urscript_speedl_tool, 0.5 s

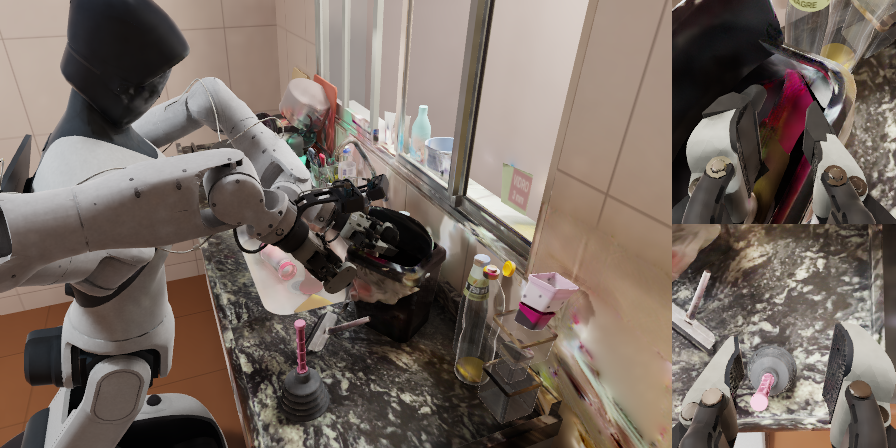R 7 475 666, 63 75 22, 33 0 -94, 52. L 119 555 872, 88 45 -16, -18 0 -98, 21. Camera 932, 0 50 87, 100 0 0

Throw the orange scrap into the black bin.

speedl(in_tool([0.000, 0.000, 0.000, 0.00, 0.00, 0.00]), a=5) # right
rq_move(144) # right
speedl(in_tool([0.004, 0.000, -0.060, -0.01, 0.00, 0.00]), a=5) # left
rq_move(208) # left
